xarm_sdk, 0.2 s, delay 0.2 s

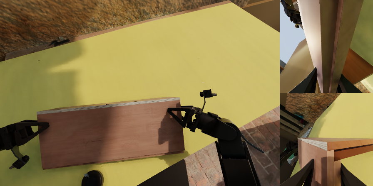R 390 -93 97, 47 86 -22, 46 -45 -76, 39. L 337 345 96, 44 -86 -25, 40 44 -81, 31. Base. Camera 219 26 519, 50 0 -87, 0 -100 0
right.set_servo_cartesian([390.2, -93.0, 96.8, -106.0, -37.5, -18.8])
right.set_gripper_position(333)
left.set_servo_cartesian([336.8, 345.5, 96.2, -107.5, 32.2, -162.6])
left.set_gripper_position(265)
base.move(0.0, 0.0, 0.0)

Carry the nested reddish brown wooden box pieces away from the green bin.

right.set_servo_cartesian([398.2, -126.7, 115.8, -106.3, -36.4, -20.8])
right.set_gripper_position(0)
left.set_servo_cartesian([361.1, 313.5, 118.2, -107.9, 31.5, -164.9])
left.set_gripper_position(0)
base.move(0.1, 0.2, 0.0)
